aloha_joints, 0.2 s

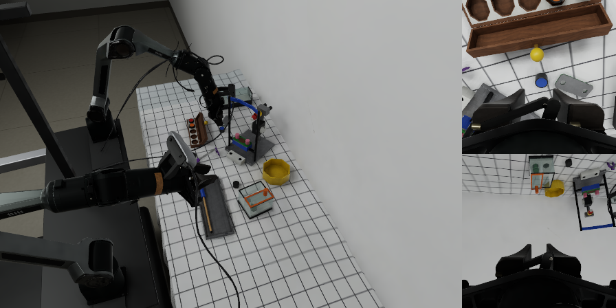R joints -1 45 -40 38 30 -38, 281 -235 290, 86 28 -43, -26 96 9, 23. L joints -17 112 -78 -3 44 3, 422 209 64, 24 -7 -97, 26 97 -1, 35. Camera 199 -694 836, 20 67 -72, 96 -28 0
[-0.290, 1.950, -1.355, -0.046, 0.762, 0.044, 0.35, -0.013, 0.782, -0.695, 0.668, 0.516, -0.656, 0.23]

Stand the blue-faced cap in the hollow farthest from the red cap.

[-0.291, 1.962, -1.349, -0.047, 0.745, 0.044, 0.36, -0.013, 0.782, -0.695, 0.668, 0.516, -0.656, 0.24]
